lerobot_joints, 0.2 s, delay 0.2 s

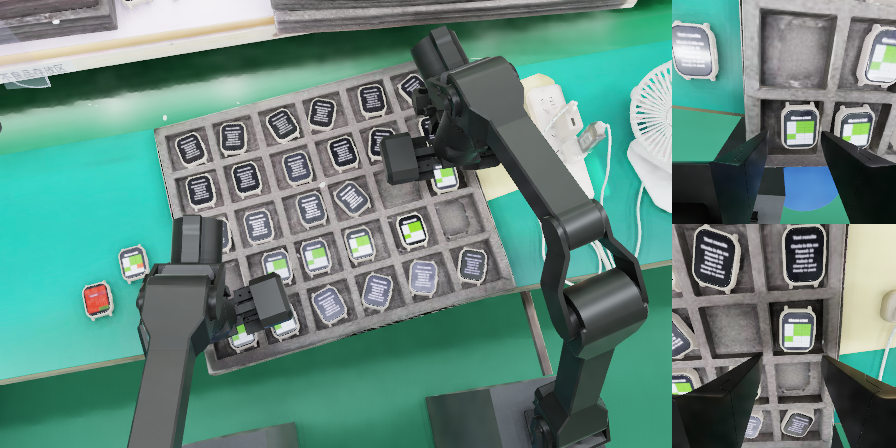R joints 12 115 97 -72 0 11, 372 -149 92, 0 0 -100, 2 -100 0, 45. L joints -10 79 51 -61 4 -19, 212 181 71, 1 -7 -100, 16 -98 7, 43. Camera 80 58 1012, 25 -4 -97, -17 -98 0
{"right_j1.pos": 12.2, "right_j2.pos": 114.9, "right_j3.pos": 96.8, "right_j4.pos": -72.1, "right_j5.pos": -0.1, "right_j6.pos": 11.2, "right_grip.pos": 52, "left_j1.pos": -10.3, "left_j2.pos": 78.7, "left_j3.pos": 51.0, "left_j4.pos": -61.1, "left_j5.pos": 3.9, "left_j6.pos": -19.2, "left_grip.pos": 50}

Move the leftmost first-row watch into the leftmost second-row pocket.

{"right_j1.pos": 11.4, "right_j2.pos": 115.6, "right_j3.pos": 94.4, "right_j4.pos": -68.8, "right_j5.pos": -0.1, "right_j6.pos": 10.5, "right_grip.pos": 53, "left_j1.pos": -12.1, "left_j2.pos": 79.2, "left_j3.pos": 47.4, "left_j4.pos": -57.0, "left_j5.pos": 4.1, "left_j6.pos": -21.1, "left_grip.pos": 53}
